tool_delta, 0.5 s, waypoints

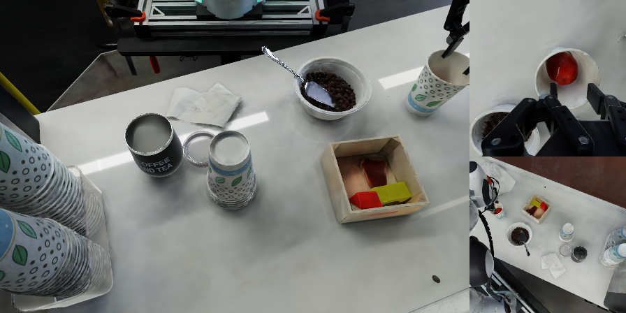R 386 393 389, -1 100 0, 53 0 -85, 40. Camera 532, -1 89 46, 100 2 0

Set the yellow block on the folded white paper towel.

R439526476494500512501
